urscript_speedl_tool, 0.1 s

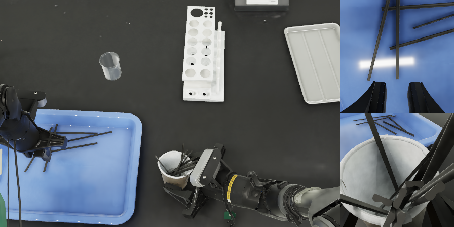R -14 818 307, -82 41 40, 45 2 89, 54. L -312 795 348, 1 100 2, 99 0 -13, 20. Camera 862, -3 87 48, 100 4 0

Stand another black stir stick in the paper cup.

speedl(in_tool([0.000, 0.000, 0.000, 0.00, 0.00, 0.00]), a=5) # right
rq_move(114) # right
speedl(in_tool([0.000, 0.000, 0.000, 0.00, 0.00, 0.00]), a=5) # left
rq_move(201) # left
